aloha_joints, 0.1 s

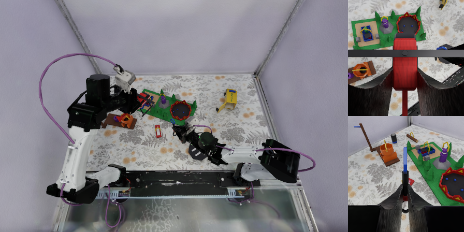R joints 63 76 24 52 16 6, 215 21 197, 68 74 0, 73 -67 -9, 9. L joints -15 66 93 -62 21 5, 246 180 376, 67 -53 -53, -57 -82 10, 34. Camera -170 14 965, 51 2 -86, 0 -100 -2
[-0.257, 1.147, 1.625, -1.078, 0.361, 0.093, 0.38, 1.093, 1.326, 0.416, 0.906, 0.273, 0.097, 0.10]

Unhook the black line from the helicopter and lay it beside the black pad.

[-0.202, 1.174, 1.657, -1.111, 0.421, 0.254, 0.00, 1.144, 1.316, 0.510, 0.564, 0.399, 0.221, 0.00]
